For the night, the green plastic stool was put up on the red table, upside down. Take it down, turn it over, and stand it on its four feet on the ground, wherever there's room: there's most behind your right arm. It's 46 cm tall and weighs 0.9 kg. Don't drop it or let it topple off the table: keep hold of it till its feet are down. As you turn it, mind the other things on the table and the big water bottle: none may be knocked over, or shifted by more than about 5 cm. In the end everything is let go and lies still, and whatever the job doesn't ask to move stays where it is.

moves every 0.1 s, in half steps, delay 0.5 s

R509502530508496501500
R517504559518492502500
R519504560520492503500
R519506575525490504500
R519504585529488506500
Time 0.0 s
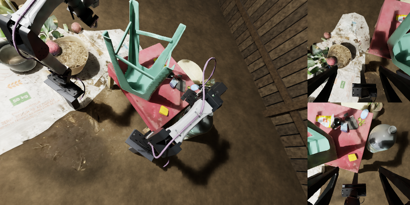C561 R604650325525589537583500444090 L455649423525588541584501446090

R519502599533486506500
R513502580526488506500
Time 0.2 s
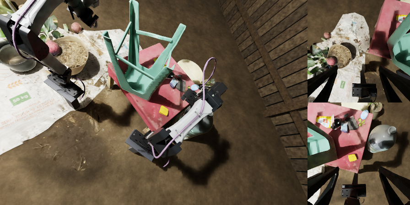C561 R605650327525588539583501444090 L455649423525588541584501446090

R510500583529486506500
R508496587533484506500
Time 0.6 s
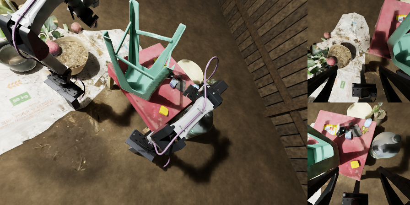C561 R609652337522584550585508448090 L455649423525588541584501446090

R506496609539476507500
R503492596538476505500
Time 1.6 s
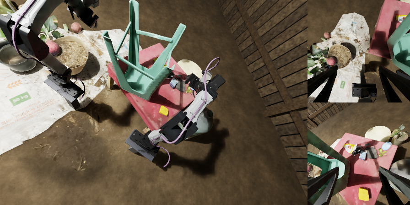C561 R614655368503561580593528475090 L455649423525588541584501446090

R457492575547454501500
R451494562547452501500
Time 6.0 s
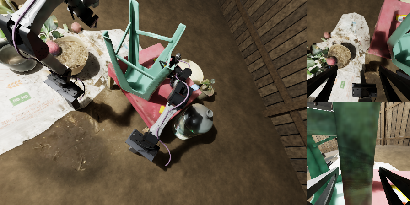C561 R568668410415493552550517585090 L455649423525588541584501446090

R503484510504504502460
R503482510504504502460
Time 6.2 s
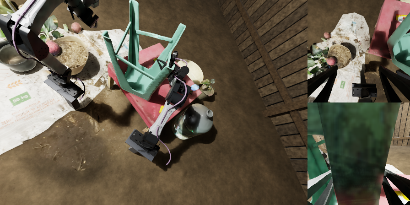C561 R565668411414492550548518586072 L455649423525588541584501446090

R504482509504504502460
R503466508
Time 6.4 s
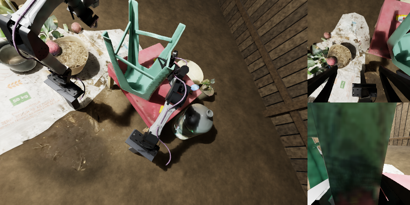C561 R565668412415492552550518585044 L455649423525588541584501446090

R505448507504504502490
R505416507504504502490
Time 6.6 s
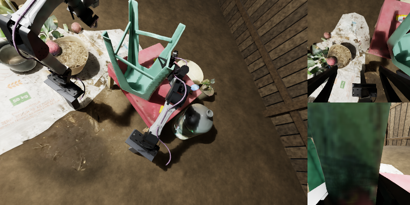C561 R565668412415492552550518585044 L455649423525588541584501446090

R506386505504504502490
R508388504502506503490
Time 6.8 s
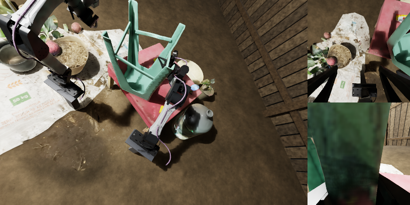C561 R565668412415492551549518585044 L455649423525588541584501446090

R508396501502508506490
R509404499500508507490
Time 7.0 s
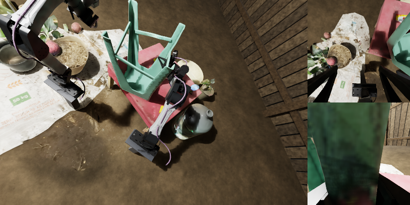C561 R565668412414492551549518585044 L455649423525588541584501446090

R508404497500508507490
R508402497500508507490
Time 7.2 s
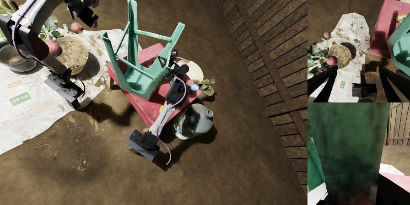C561 R564667413414493550548516586044 L455649423525588541584501446090

R508402497500508507490
R508404497500508507490
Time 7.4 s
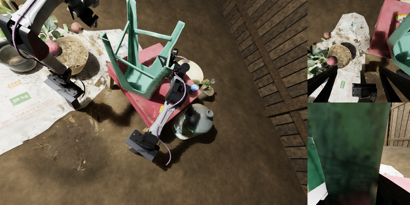C561 R565666414413493550548515586044 L455649423525588541584501446090

R508414497500508507490
R507436500499508508490
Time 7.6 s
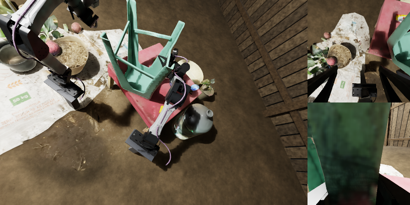C561 R565667414413493550548515586044 L455649423525588541584501446090

R507466503494506509490
R506496508491506509490
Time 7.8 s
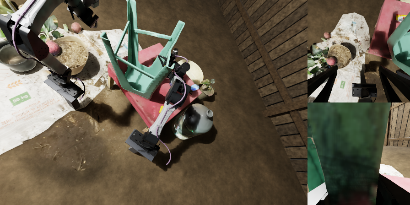C561 R565665413413493550548515586044 L455649423525588541584501446090

R506512508492504506490
R503514505495502503490
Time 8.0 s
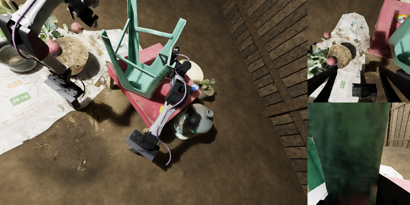C561 R564659413413493550548513587044 L455649423525588541584501446090

R502514503
R501514502
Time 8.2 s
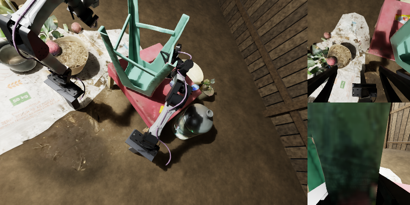C561 R564653412414491550549512586044 L455649423525588541584501446090

R500514500
R500514500
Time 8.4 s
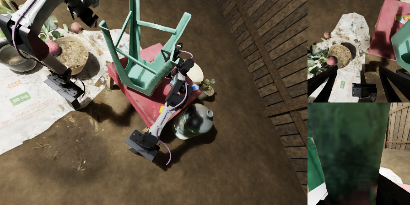C561 R565653413415491552550515585044 L455649423525588541584501446090

R500514500
R500514500
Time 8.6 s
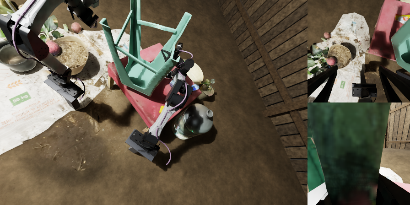C561 R565653413415491552550516585044 L455649423525588541584501446090

R500514500
R500514503
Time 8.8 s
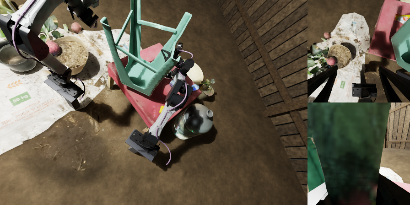C561 R565652413415490552550516585044 L455649423525588541584501446090

R500512503
R501510502
R501510502
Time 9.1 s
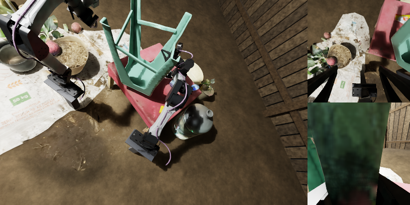C561 R565652413415490552550515585044 L455649423525588541584501446090

R512486499493504505490
R521462495491510509490
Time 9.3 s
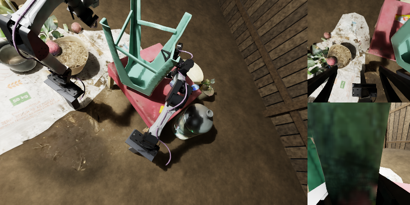C561 R565653413415490552550516585044 L455649423525588541584501446090

R538432485487516517490
R553398474483522522490
R568356454481528526490
R547358456491522519490
R549348445491524521490
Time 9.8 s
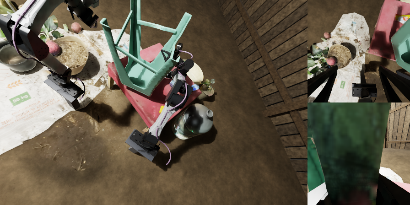C561 R565653413415490553551517585044 L455649423525588541584501446090

R553370437486524525490
R567390425476526532490
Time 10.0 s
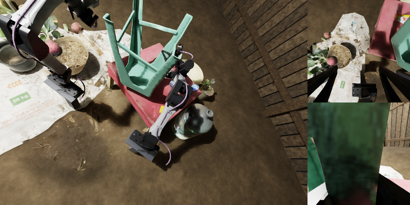C561 R569654413419490557553526580044 L455649423525588541584501446090

R566408421473524534490
R569416421476526532490
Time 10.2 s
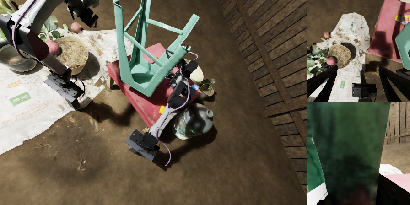C561 R575645410424489564558533575044 L455649423525588541584501446090

R555428429481522528490
R546442430483520527490
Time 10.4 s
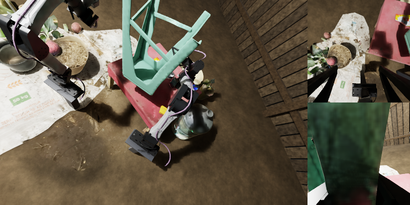C561 R579636407429486569561536570044 L455649423525588541584501446090

R542452428483518527490
R539456428483516524490
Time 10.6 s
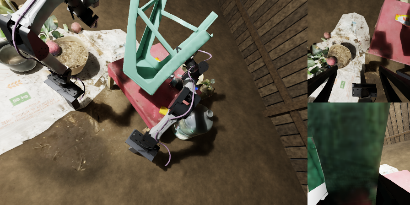C561 R585632401435487575562546563044 L455649423525588541584501446090

R540456422485516523490
R540456418486516525490
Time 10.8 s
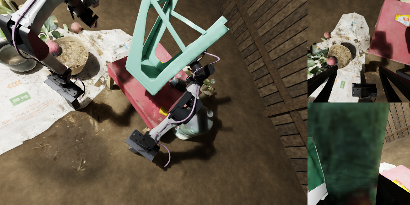C561 R591627396442486581564554555044 L455649423525588541584501446090

R531462419487514524490
R530468417487512524490
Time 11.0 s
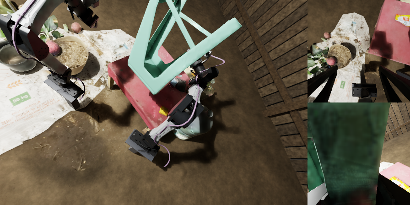C561 R596626392448487585563561548044 L455649423525588541584501446090

R526472415487510524490
R522474418489510523490
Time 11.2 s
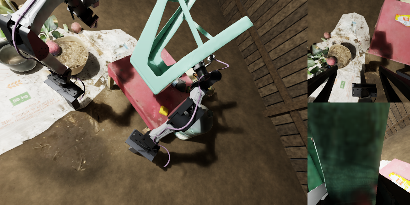C561 R601625387455488588561568541044 L455649423525588541584501446090

R521476416489510523490
R517478414492508523490
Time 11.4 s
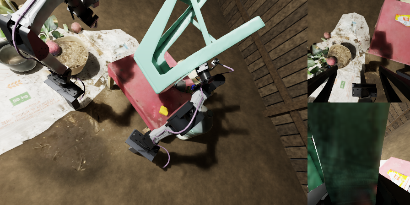C561 R606624381462489592559574533044 L455649423525588541584501446090

R511482419492506520490
R510486417492506520490
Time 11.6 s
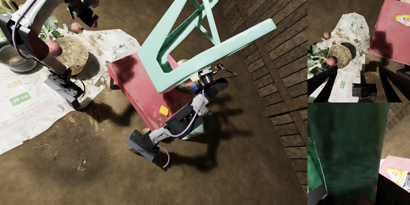C561 R610624376469490595556579526044 L455649423525588541584501446090

R508488418492506520490
R503488422494504519490
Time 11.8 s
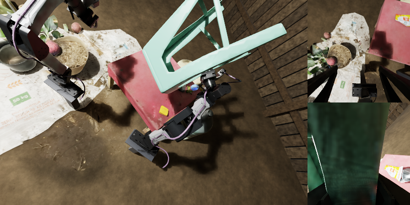C561 R615625370476492597551584520044 L455649423525588541584501446090

R500490421496504518490
R497492421496502518490
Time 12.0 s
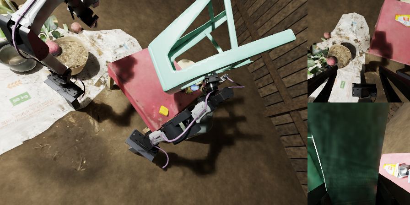C561 R620625364484493598546588514044 L455649423525588541584501446090

R494492426499500516490
R491492425499498516490
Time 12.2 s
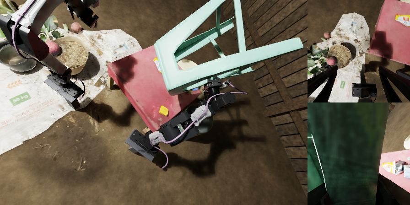C561 R624627358491495599540591508044 L455649423525588541584501446090

R488494428500498514490
R482490434500494510490
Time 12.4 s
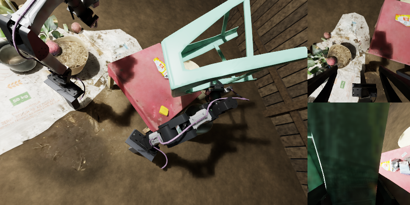C561 R628628352499497600533594503044 L455649423525588541584501446090

R481490432501494509490
R480488434503494508490
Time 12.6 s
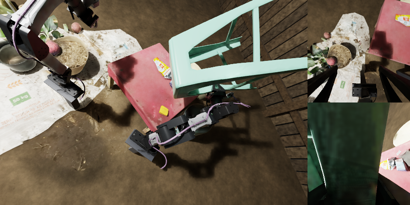C561 R632630346507500600525597498044 L455649423525588541584501446090

R473486438505492504490
R474486440505490504490
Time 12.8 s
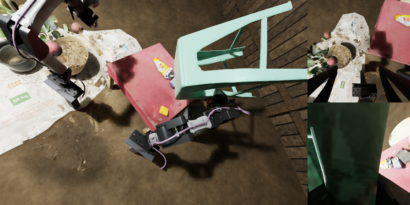C561 R636633340515502599516599495044 L455649423525588541584501446090

R473482441506488501490
R472478447508486497490
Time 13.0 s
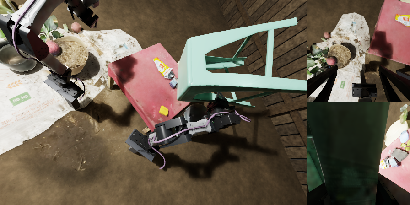C561 R640636334522505597507600493044 L455649423525588541584501446090

R469478446509486496490
R468480449509484496490
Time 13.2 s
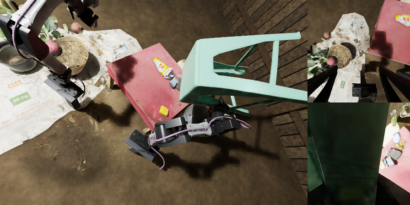C561 R643640327529508595497600492044 L455649423525588541584501446090

R467474454510482493490
R470472455512482489490
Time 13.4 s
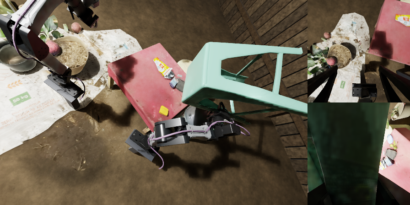C561 R645643321535512593488599492044 L455649423525588541584501446090

R473472455513482488490
R474472460514480485490
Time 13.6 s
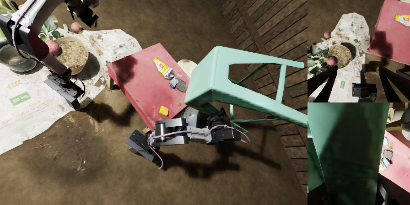C561 R648646314542515590479598494044 L455649423525588541584501446090

R477474457515480487490
R478476459515478487490
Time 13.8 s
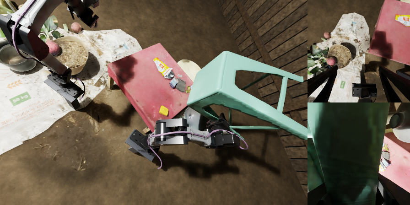C561 R649650307547518586470595496044 L455649423525588541584501446090

R479474461516478484490
R480468462516478481490
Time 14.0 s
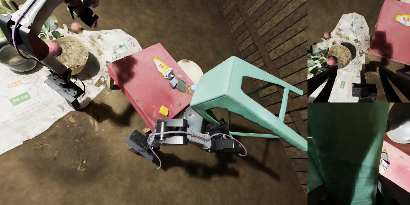C561 R650653301552521583464593499044 L455649423525588541584501446090

R483458463516478474490
R487448465517476468490
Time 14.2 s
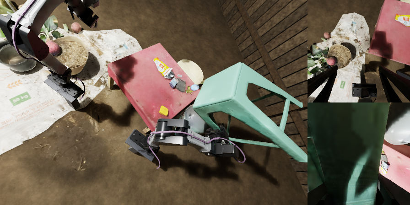C561 R652656295556524579457590503044 L455649423525588541584501446090

R490444463516476464490
R494436465519474457490
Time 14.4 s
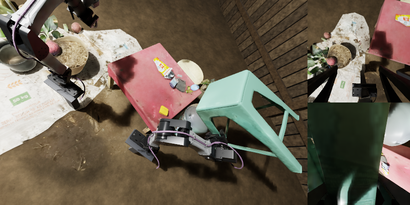C561 R652661288559528575448585509044 L455649423525588541584501446090

R500424468518472450490
R504416468517472444490
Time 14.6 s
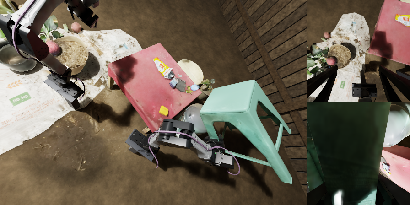C561 R652666282561533572440579515044 L455649423525588541584501446090

R508414467517472441490
R512416465516472440490
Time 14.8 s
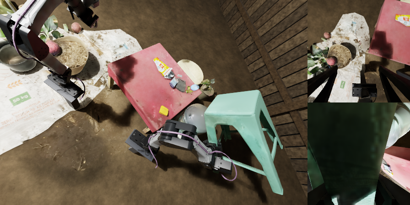C561 R652674273563540566431568525044 L455649423525588541584501446090

R513422466516474437490
R516426467515474435490
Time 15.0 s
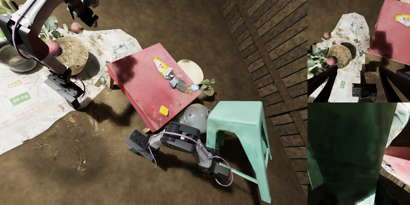C561 R651678269564543564428563530044 L455649423525588541584501446090

R517428468517476434490
R525408487513470425490
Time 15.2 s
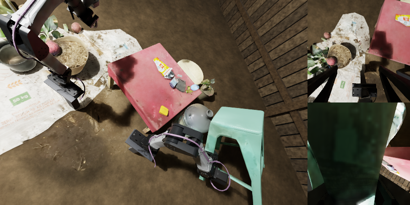C561 R650682263564545562425556537044 L455649423525588541584501446090

R528410485513472422490
R532414482513474419490
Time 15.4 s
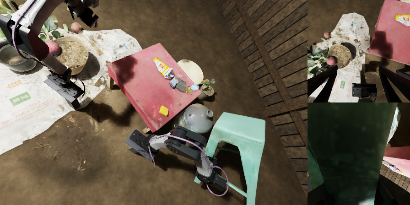C561 R649686257564548560424548543044 L455649423525588541584501446090

R533424471515476421490
R537412479511476416490
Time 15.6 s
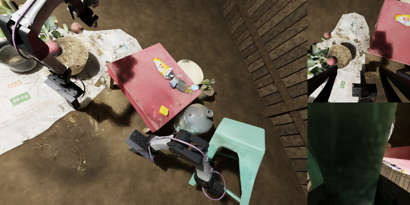C561 R647692253563551559422540548044 L455649423525588541584501446090

R535418477515480418490
R535424477515484418490
